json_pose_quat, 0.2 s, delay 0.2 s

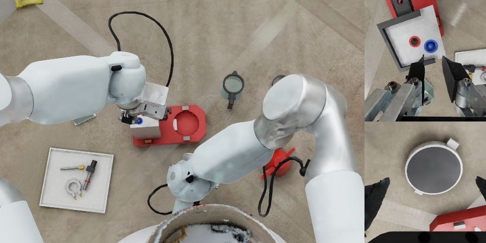R 301 -31 34, 17 -7 -98, 38 92 0, 95. L 447 104 204, 0 0 -100, -93 36 0, 20. Camera 102 24 1435, 25 -3 -97, -11 -99 0
{"right": {"position": [0.301, -0.031, 0.034], "rotation": [0.090, 0.195, 0.977, -0.018], "gripper": 0.095}, "left": {"position": [0.447, 0.104, 0.204], "rotation": [0.002, -0.564, 0.826, 0.000], "gripper": 0.020}}

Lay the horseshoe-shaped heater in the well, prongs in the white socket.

{"left": {"position": [0.424, 0.136, 0.213], "rotation": [0.000, -0.673, 0.739, 0.000], "gripper": 0.017}}
